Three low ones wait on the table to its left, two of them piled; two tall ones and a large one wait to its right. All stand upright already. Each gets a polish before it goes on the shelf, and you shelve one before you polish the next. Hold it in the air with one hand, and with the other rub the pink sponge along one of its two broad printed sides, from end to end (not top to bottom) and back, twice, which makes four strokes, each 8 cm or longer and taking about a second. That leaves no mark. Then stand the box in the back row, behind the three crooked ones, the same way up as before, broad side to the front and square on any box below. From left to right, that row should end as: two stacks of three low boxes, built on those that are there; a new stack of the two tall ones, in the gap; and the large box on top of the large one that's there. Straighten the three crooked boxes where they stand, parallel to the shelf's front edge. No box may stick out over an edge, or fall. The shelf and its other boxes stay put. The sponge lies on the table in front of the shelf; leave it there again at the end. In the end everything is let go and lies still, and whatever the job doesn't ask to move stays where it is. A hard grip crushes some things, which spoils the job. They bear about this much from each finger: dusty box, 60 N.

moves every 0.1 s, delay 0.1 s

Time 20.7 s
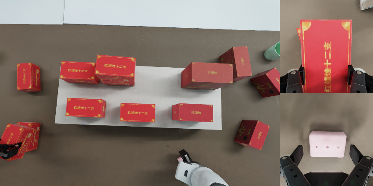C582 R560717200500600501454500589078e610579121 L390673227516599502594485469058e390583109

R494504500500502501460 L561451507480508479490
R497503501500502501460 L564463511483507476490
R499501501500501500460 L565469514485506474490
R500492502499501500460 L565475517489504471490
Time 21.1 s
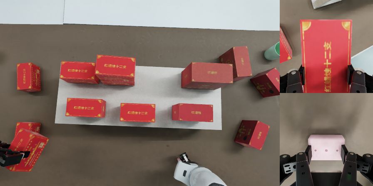C582 R558717199499600501456499590054e609579121 L410657224538591485586460468058e389582115

R499484502500500500460 L565477518492503469490
R492467505499502502460 L558483518496501470490
R486452508498503504490 L551488517498500472490
R471438514496507510490 L539495516500499479490
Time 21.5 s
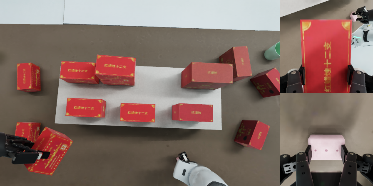C582 R555713201498600499458500591054e610579121 L435647226567570477564429470058e388580123

R460430518495510514490 L531501513500499484490
R449432521495512517490 L522507510500498491490
R443438523495513518490 L517510510501498495490
R440445523495515517490 L511513511501497498490
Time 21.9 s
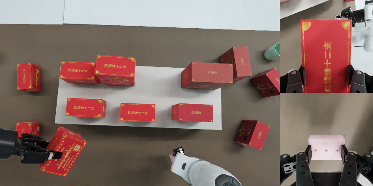C582 R540694209481598497470497596054e611579121 L444644225575561475553421470058e388580126

R438450524494515516490 L509514511502497499490
R437452525494516515490 L505514512502497500490
R437451526495517514490 L502512512502497500490
R438447526496518514490 L500511512502497500490
